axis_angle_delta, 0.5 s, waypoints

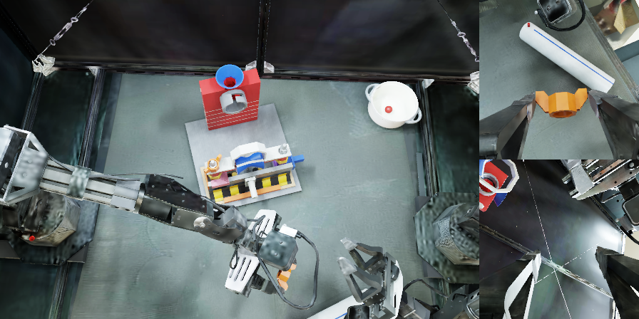R -74 -158 222, 55 81 21, -68 29 67, 50. L -113 -57 179, -35 -68 -64, -92 38 9, 49. Camera -180 24 943, 36 2 -93, 5 -100 0

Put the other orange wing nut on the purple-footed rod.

right position: -1.4 1.3 -0.3; rotation: -0.52 -0.84 -0.15 31.9; gripper: 5.0
left position: 0.0 0.0 0.0; rotation: -0.12 -0.92 -0.38 0.2; gripper: 0.7
